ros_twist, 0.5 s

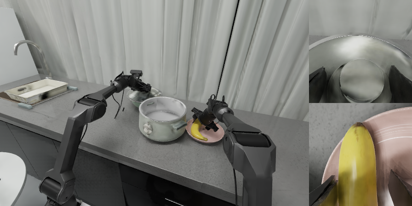R 525 -117 31, 49 26 -83, -29 -85 -44, 55. L 636 256 131, 84 -4 -54, -4 -100 1, 75. Camera -156 -119 517, 81 31 -49, 36 -93 0

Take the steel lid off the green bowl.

right_twist: {linear: {x: 0.000, y: 0.000, z: -0.001}, angular: {x: 0.00, y: -0.01, z: 0.00}}
right_gripper: {position: 0.033}
left_twist: {linear: {x: 0.000, y: 0.001, z: 0.000}, angular: {x: 0.00, y: -0.01, z: 0.00}}
left_gripper: {position: 0.052}
